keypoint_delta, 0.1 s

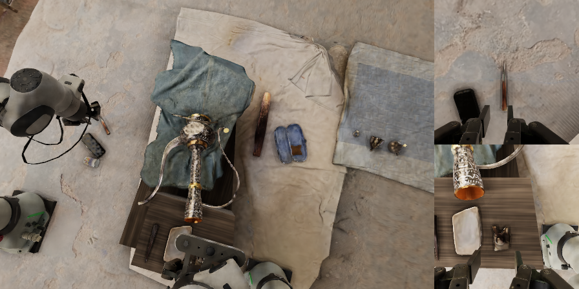R -37 617 -173, 0 100 1, 96 0 -27, 47. L -469 937 256, -1 100 0, 87 1 49, 26. Camera 1045, 0 99 17, 100 0 0

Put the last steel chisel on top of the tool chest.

R500507501495500499504499497 L501508500497499497505500502
